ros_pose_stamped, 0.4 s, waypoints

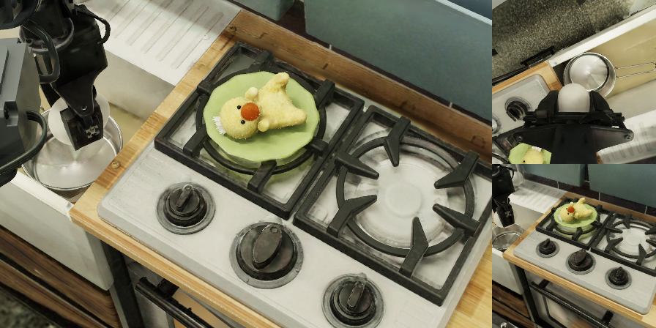R 256 177 46, -2 -5 -100, 46 89 -6, 43. Camera -3 -145 590, 45 27 -85, 51 -86 0
pose: {position: {x: 0.2560, y: 0.1767, z: 0.0464}, orientation: {x: -0.235, y: -0.972, z: 0.028, w: 0.005}}
gripper: {position: 0.0425}

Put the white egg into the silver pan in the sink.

pose: {position: {x: 0.2592, y: 0.1985, z: -0.0050}, orientation: {x: -0.237, y: -0.972, z: 0.001, w: 0.000}}
gripper: {position: 0.0303}
